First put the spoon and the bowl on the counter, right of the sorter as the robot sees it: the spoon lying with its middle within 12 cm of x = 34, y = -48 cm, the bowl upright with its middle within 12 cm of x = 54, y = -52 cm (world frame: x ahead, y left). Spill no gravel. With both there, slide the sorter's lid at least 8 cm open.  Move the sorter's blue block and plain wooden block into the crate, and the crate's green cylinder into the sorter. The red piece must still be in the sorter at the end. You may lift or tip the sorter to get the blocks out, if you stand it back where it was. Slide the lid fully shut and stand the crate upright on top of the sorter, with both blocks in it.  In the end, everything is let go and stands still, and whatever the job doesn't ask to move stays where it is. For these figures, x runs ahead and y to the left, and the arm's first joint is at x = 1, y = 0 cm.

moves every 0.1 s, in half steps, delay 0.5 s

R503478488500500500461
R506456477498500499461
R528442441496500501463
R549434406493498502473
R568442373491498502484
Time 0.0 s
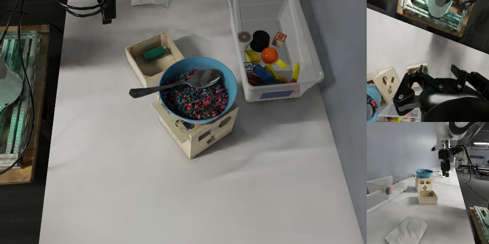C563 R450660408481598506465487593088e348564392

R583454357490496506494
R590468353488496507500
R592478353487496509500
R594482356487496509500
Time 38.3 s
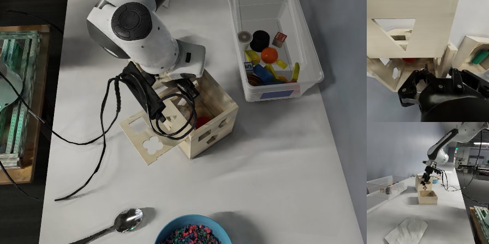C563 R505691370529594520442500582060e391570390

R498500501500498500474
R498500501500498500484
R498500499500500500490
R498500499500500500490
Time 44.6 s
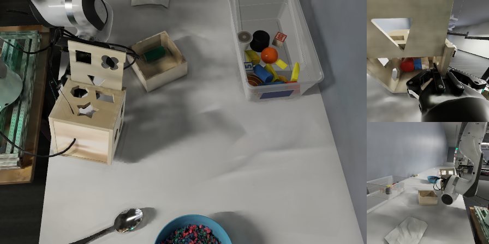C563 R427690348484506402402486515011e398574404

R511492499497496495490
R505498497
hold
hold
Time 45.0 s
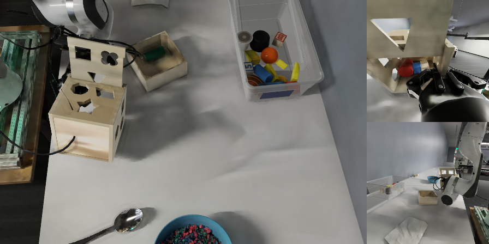C563 R428689349485504401402489514011e398574405

R497500497
R497500497
R497500497
R497500497
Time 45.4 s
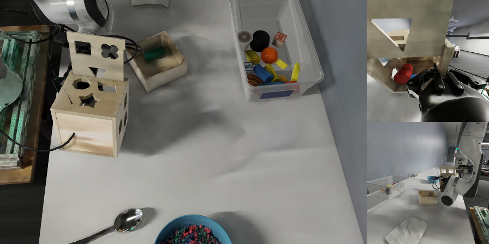C563 R430687350488502401401493512011e398574405

R497500497
R497500497
R497500497
R494504476515502498490
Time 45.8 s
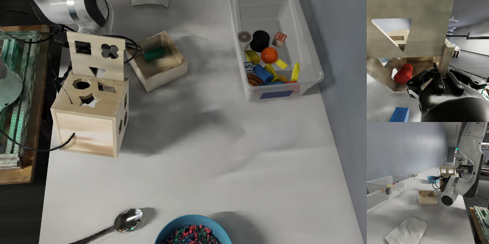C563 R430687349488502401401493512011e398574405

R489508456528502495490
R487504441545504494490
R483492433558504493490
R499470458565506491490
R516454486570508488490
R542442520568510486490
R557440543569514484490
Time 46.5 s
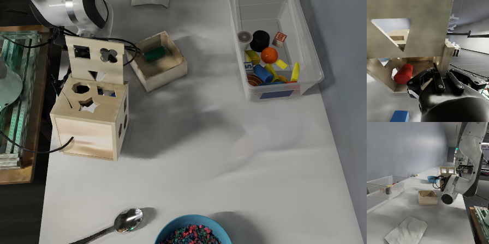C563 R430689346487507401401494513011e395573403

R575444558565518483490
R593450561564522480490
R610458559562524480490
R621464558560526479490
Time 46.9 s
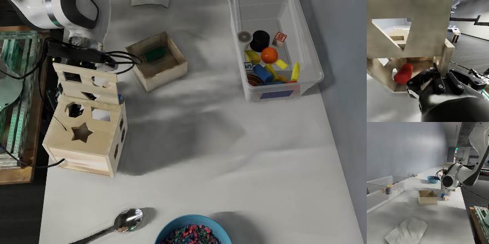C563 R430687338481534408402493517011e376565395

R630472554556528476490
R637480552554530476490
R644488550551530474490
R648494549549532474490
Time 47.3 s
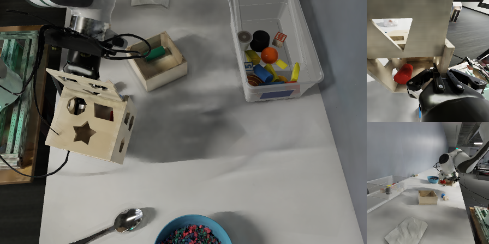C563 R437678345476561424404495527011e360563393

R652498544547532471490
R655502540546532469490
R656504535543532464490
R656504530541532464490
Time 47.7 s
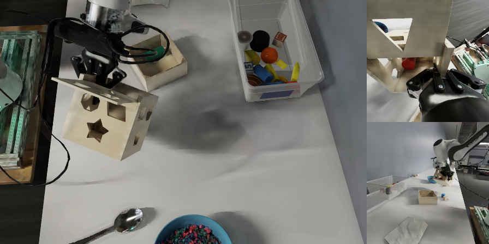C563 R450673352473581448409496541011e361563391

R652508529540530459490
R648512528538530459490
R643518525537528456490
R637522523537528454490
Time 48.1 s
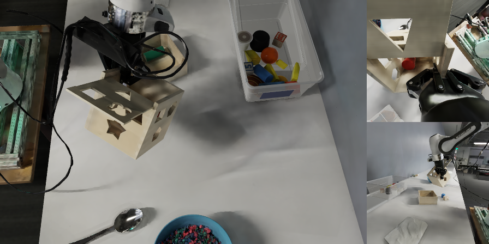C563 R465672359477594473418496557011e370564391

R630528519536526452490
R622532515535526449490
R602544507527520455490
R581552501519516462490
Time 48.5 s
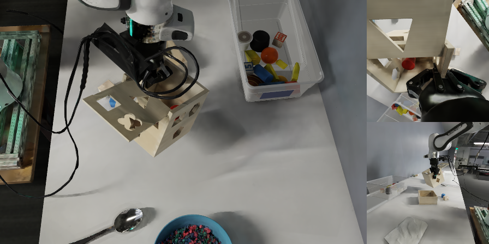C563 R481674365491600496429496570011e377566390

R557554495509510474490
R542552491503506480490
R534542491500504485490
R532532490499502487490
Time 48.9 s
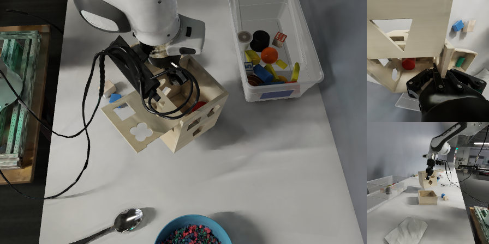C563 R496678369512598516438495579011e382567390

R528526489497502489490
R524522488497502489490
R525516486497502489490
R524512488497502489490
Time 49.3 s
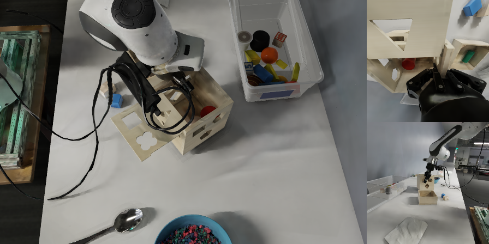C563 R501686371522595522442494581011e386569390

R522510487496502491490
R522510487496502491490
R522510487496502491490
R522510487496502491490
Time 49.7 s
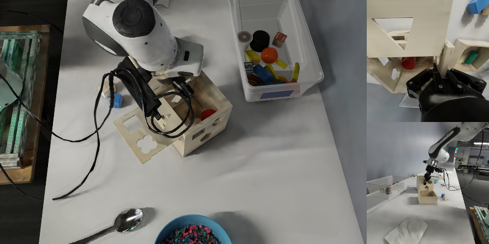C563 R501690371523595522442495582011e389569390

R520510489498502493490
R513508491
R508504494
R505504497
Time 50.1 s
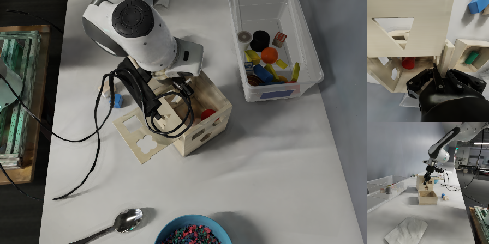C563 R501690371523595522443495582011e389569390

R502502499
hold
hold
R502502499500500500528
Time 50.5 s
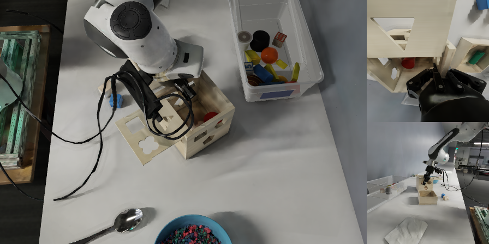C563 R503691370527594521443498582011e390570390

R502502499500500500528
R502502501500500500527
R499502502500498500517
R499500504500498500507
hold
